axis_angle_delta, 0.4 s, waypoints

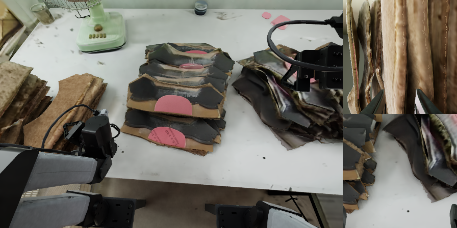R 280 -270 299, 47 1 -88, 1 -100 -1, 98. L 239 364 76, 43 88 -19, -5 -19 -98, 29. Camera 54 0 552, 47 5 -88, 6 -100 -2

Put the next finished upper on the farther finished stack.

right position: 0.0 0.0 0.0
left position: 1.0 2.2 -0.1; rotation: -0.15 0.98 -0.11 1.0; gripper: 3.0
